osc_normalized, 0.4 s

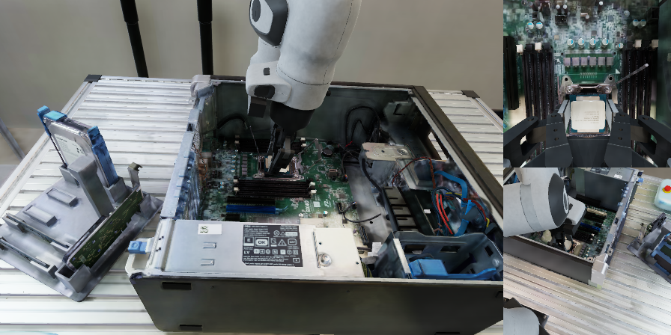R 307 82 47, 0 -14 -99, -95 -31 4, 42. Camera 753 162 459, -69 -19 -70, -32 95 5

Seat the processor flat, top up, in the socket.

[0.001, 0.000, -0.001, 0.000, 0.000, 0.000, 0.95]
